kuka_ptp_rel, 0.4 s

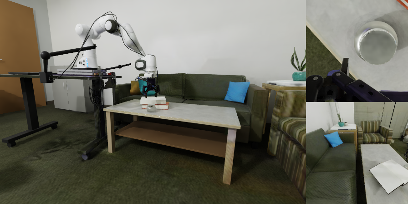R joints -11 76 0 -78 -1 155 38, 646 -124 120, -1 0 -100, 76 65 0, 89. Camera 970 -1332 329, -24 95 -19, 97 25 0

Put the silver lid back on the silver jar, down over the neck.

END
